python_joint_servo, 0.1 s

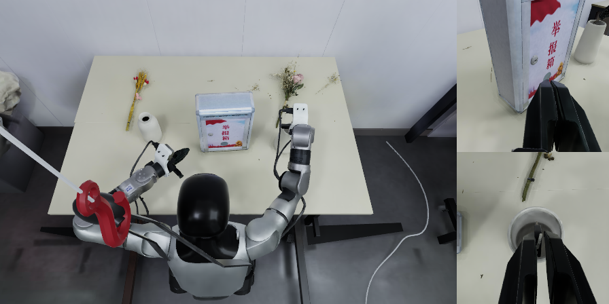R joints -84 -51 9 42 22 82 20, 421 -284 160, 65 -2 -76, -4 -100 0, 5. L joints -46 95 -47 -33 -86 -7 -1, 308 86 191, 70 -69 -18, -70 -71 1, 0. Camera -137 -42 1019, 47 -1 -88, 0 -100 1
right.servo_j([-1.470, -0.885, 0.151, 0.726, 0.389, 1.435, 0.343])
right.gripper.move(0.005)
left.servo_j([-0.805, 1.662, -0.815, -0.580, -1.495, -0.128, -0.023])
left.gripper.move(0.000)

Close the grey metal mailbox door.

right.servo_j([-1.471, -0.885, 0.152, 0.727, 0.391, 1.434, 0.343])
right.gripper.move(0.000)
